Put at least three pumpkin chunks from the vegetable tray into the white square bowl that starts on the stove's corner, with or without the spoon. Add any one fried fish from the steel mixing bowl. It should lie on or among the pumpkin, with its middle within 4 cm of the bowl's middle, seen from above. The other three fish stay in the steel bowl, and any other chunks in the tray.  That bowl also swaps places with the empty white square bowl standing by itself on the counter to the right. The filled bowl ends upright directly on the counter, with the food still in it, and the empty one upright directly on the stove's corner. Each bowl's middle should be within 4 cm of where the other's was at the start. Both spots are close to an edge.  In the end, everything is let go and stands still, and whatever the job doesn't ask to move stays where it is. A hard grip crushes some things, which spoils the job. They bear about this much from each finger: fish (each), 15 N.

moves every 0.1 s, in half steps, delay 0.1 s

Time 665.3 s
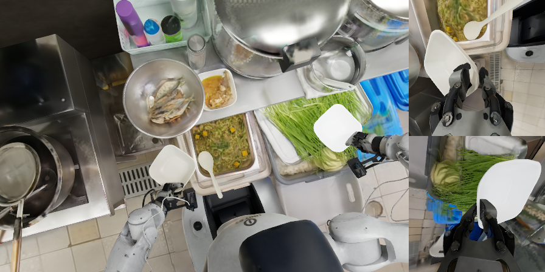C587 R633794259460591514437462568004e658672201 L479801216538584539516535408017e424732122

R503498503 L645464573501528496490e541630633
R503498503 L638464579504528495490
R503498503 L619474585507522498490
R503498503 L619476585507518498490
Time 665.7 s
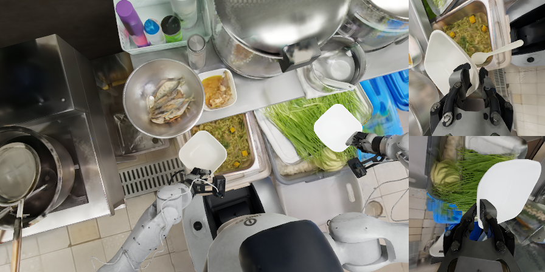C587 R633793259460591514437462568004e658672201 L505797229545584531500534406017e431753148

L618478583504518499490e555524648
L617478585506518500490e555502648
L612478587508518502490
L613478585506518502490
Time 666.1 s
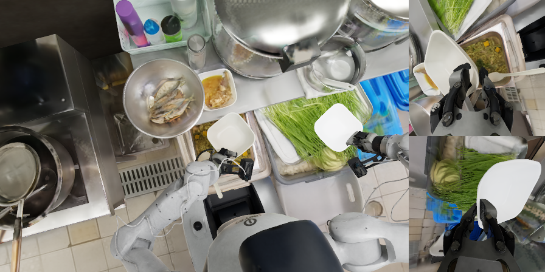C587 R634793259460591514437462568004e658672201 L528793246549583528489537408017e444759175

L614478584504518499490
L612478583504516499490e579456612
L612480583504516501490e578438610
L608480588505516504490
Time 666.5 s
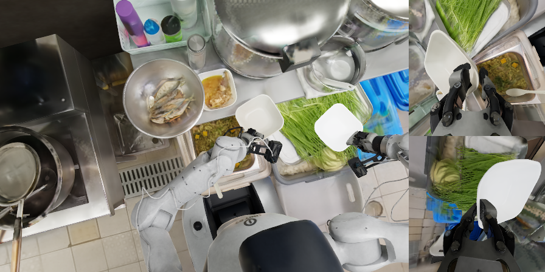C587 R634793259461591514437462568004e658672201 L551789262553582523478540411017e461755197

L593502583503514503490
L576524582504510501490e577430565
L536546564
L512552548
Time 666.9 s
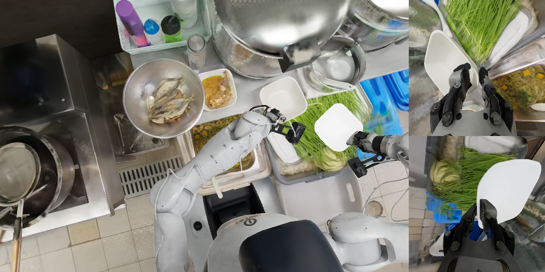C587 R634793259461591514437462568004e658672201 L569791278555581521470542415017e476743212

L500544527
L499530515e507470517
L502524507e501468517
L493526508
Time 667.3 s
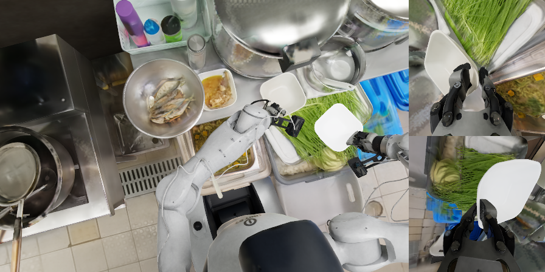C587 R634793259461591514437462568004e658672201 L570799283555581520470542414017e480738215

L494516504
L501504503
L504498501
L504498501
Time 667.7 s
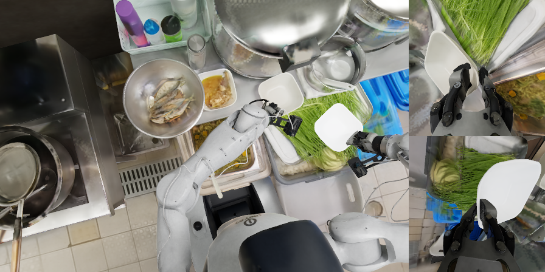C587 R634793259461591514437462568004e658672201 L569802283554582521470542414017e480737216

L502498501
L502496501
hold
L502498501500500500528
L502498501500500500528
L502500501500500500523
L498500499500500500506e498488506
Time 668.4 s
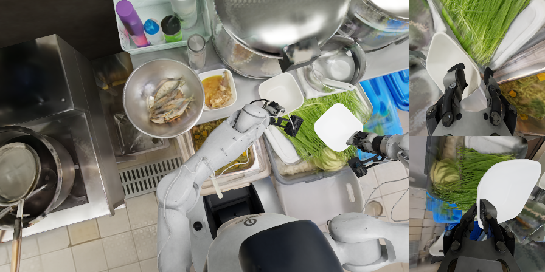C587 R634793259461591514437462568004e658672201 L570802284554582521469542415041e480736216

L495478490e479482508
L485458480
R483490501501502498497 L469440471492490498500
R466478500499504496497 L457434465485478495500
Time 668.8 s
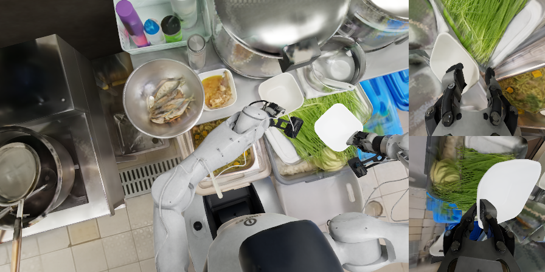C587 R634793259461591514437462568004e658672201 L568798282553582521470542414044e476734217

R435462498498504493497 L434448470475462492500e424494488
R418454499499506491497 L423464471468452489500e422496481
R398442498501506490497 L406476480466448493500
R387438497500506487497 L411476475464446488500
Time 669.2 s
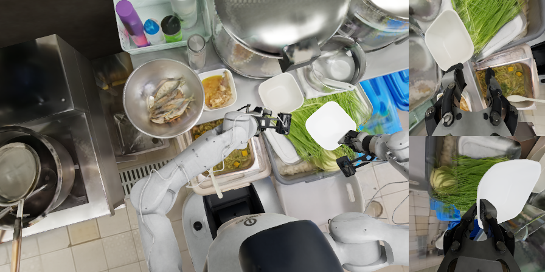C587 R622785260468593516439467572004e656667199 L553786275551583521500524403044e460735213

R379448511498506487497e495500522 L412478473464446488500
R377460527499506485497e505522563 L410480473463446490500
R370482516499488496497 L411482469463446490500
R361498499499472508497 L411484469465444491500
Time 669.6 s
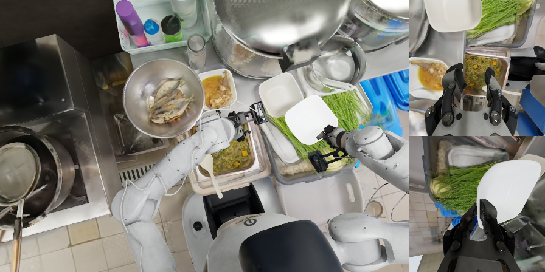C587 R599776264478596517441473576004e655669204 L535781270549585519540497408044e447737206

R367518482498472512497 L411486464465444491500
R370528474498474512497e482552599 L411488463465446491500
R375538457496474511497e456530603 L418490467466450493500
R380542448495472509497 L426492469469454492500e447472462
